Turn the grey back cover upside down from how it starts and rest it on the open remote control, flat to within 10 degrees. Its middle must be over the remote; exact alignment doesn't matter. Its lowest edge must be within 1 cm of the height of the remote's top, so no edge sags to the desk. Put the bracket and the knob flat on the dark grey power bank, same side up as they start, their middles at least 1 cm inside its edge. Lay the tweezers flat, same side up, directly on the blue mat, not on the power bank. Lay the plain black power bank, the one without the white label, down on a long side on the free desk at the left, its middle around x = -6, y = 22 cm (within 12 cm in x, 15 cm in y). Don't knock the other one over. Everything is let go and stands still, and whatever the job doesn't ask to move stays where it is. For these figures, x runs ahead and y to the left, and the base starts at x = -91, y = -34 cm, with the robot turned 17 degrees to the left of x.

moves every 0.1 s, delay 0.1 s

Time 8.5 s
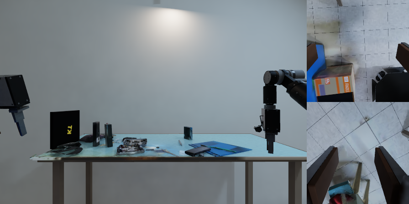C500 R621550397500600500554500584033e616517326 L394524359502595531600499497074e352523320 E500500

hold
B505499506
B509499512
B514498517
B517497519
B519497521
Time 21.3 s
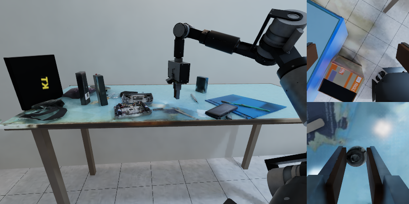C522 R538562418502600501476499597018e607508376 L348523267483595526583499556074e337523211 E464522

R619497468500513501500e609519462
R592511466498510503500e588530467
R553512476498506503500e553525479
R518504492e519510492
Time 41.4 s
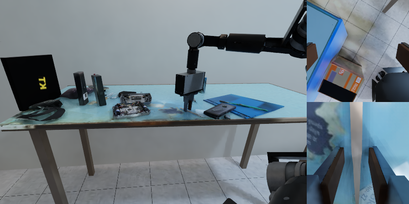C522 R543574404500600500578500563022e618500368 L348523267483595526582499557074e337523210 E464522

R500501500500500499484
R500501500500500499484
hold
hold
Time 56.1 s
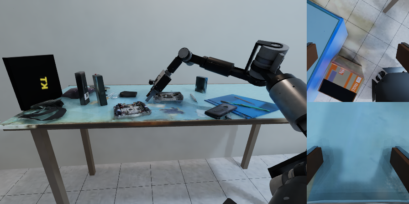C522 R494572439438579501502500600062e608529391 L348523267483595526582499557074e337523210 E464522

R512500502500502500500
R514500503500503500500
R511500503
R508500501
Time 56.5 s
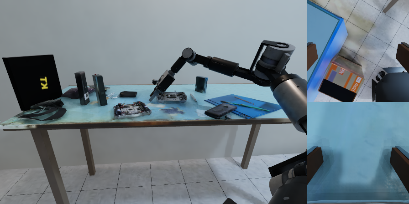C522 R499572440438579503505500600062e612529390 L348523267483595526582499557074e337523210 E464522

R508500500
R502495501
R494490501
R494492500
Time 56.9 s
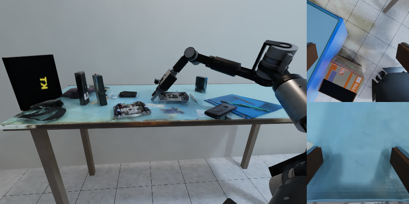C522 R501571440439579503505500600062e613529390 L348523267483595526582499557074e337523210 E464522

R498491502499503500500
R501488505499507500500
R501487506499507500500
R501487505499507500500
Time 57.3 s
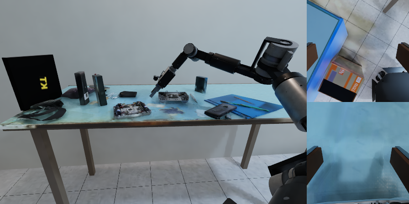C522 R500566442439579506512502599062e612527389 L348523267483595526582499557074e337523210 E464522

R501488505499507500500
R503491507498509500512
R505493510498512499512
R505494508499510499500
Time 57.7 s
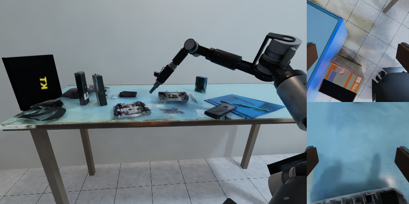C522 R501562445440579512526504597072e611523388 L348523267483595526582499557074e337523210 E464522

R505495508498511500500
R507495510497514500500
R505495507499510499500
R506496507499510499500
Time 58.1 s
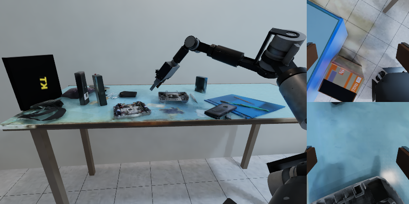C522 R504560449444580520543507590073e611520386 L348523267483595526582499557074e337523210 E464522

R508495510497514500500
R505496506498510500500
R506498506498510499500
R509498509497514499500
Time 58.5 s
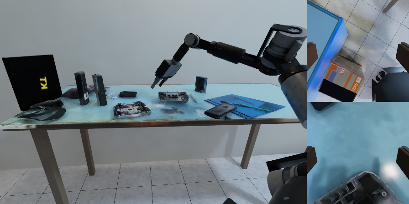C522 R507559452449582527558510581073e611517384 L348523267483595526582499557074e337523210 E464522

R506497506499509500500
R507498505499510499500
R510500507497515499500
R506499504498509500500
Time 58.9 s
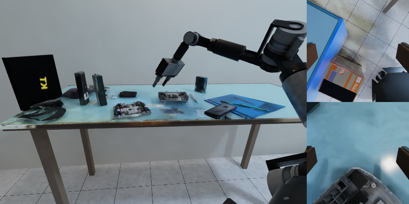C522 R510558455456583533573511568073e609513382 L348523267483595526582499557074e337523210 E464522

R507500504499509500500
R511501506498514499500
R508500504498510499500
R507501504498509500500
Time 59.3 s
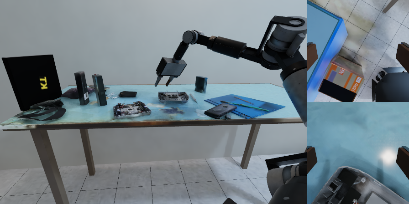C522 R514558457463585538583513554073e608511380 L348523267483595526582499557074e337523210 E464522

R510503505498513499500
R509502503499510499500
R508502502499508500500
R509503503498510500500
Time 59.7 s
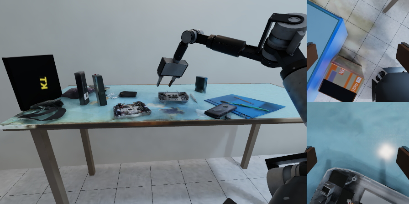C522 R518559459470586541591513539073e607509379 L348523267483595526582499557074e337523210 E464522

R508502503498509499500
R506502502499507499500
R505502502499506500500
R505502501499506500500
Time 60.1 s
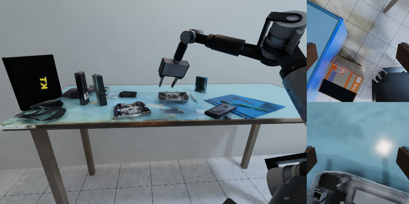C522 R521561460476587542595513527073e605508378 L348523267483595526582499557074e337523210 E464522

R505502501499506500500
R505502501499505500500
R504502501499505500500
R504501501499505500500
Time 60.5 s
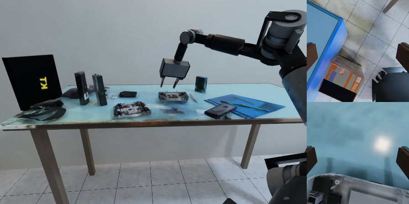C522 R524562461480588543597514518073e605507378 L348523267483595526582499557074e337523210 E464522

R503501501
R502501501500502499500
R503501501499503499500
R502501501499503500500
